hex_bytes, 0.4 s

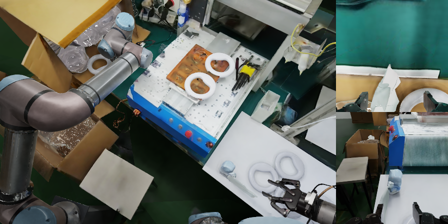R 393 862 57, -64 62 46, 59 1 81, 49. L -262 910 744, -29 94 20, -54 1 -84, 87. Camera 994, 0 91 41, 100 0 0

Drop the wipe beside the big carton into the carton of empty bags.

8008008008008008007007DC7DD8358177C984B000
